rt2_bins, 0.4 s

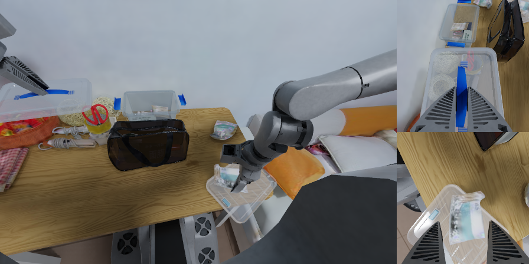R 122 -264 86, 17 -6 -98, 92 -35 18, 105. L 446 374 269, 12 -38 -92, -98 -19 -5, 23. Base. Head -15 49. Camera -115 9 633, 64 -24 -73, -21 -97 14

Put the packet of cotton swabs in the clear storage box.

0 132 126 117 127 130 133 28 128 128 128 128 128 128 214 128 128 128 128 128
